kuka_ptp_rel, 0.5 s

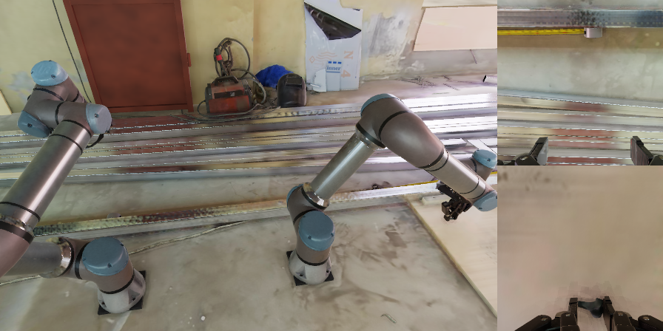R joints -2 -59 95 -126 -91 -94, 115 -969 40, 0 0 -100, -5 100 0, 30. L joints 71 -126 112 -103 -83 -15, 378 383 420, 48 -2 -88, 1 100 -2, 88. Camera -620 -10 1003, 77 -12 -62, -15 -99 0

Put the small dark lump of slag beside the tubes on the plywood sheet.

R: GRIP(40.3)
